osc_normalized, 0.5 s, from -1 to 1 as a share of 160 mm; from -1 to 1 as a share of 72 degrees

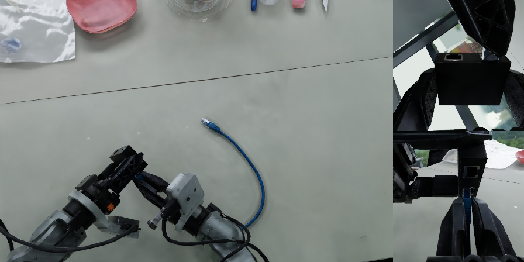R 321 9 76, 66 75 3, 74 -65 -18, 7. L 341 21 106, 75 -63 -17, 24 50 -83, 56. Camera 79 -61 758, 43 -4 -90, -8 -100 1

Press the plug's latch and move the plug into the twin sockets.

[0.020, 0.021, 0.055, 0.006, -0.016, 0.005, 1.00, -0.037, -0.017, -0.031, 0.004, 0.014, -0.014, -0.03]
